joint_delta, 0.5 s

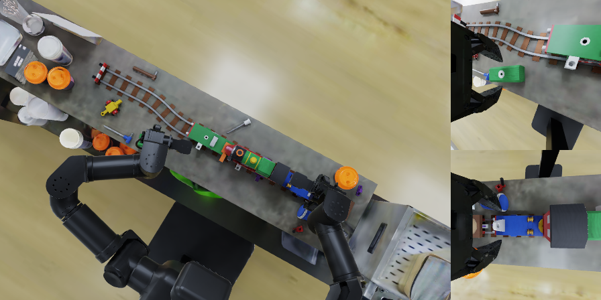R joints -125 -33 132 -94 -46 37 59, 513 -214 70, 0 0 -100, 100 7 0, 81. L joints 44 110 39 -130 10 74 -77, 354 418 57, -8 24 -97, -95 -32 0, 70. Camera 389 102 1438, 6 4 -100, 52 -85 0

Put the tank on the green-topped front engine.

R500500500500500500500501 L552509534516522520524500
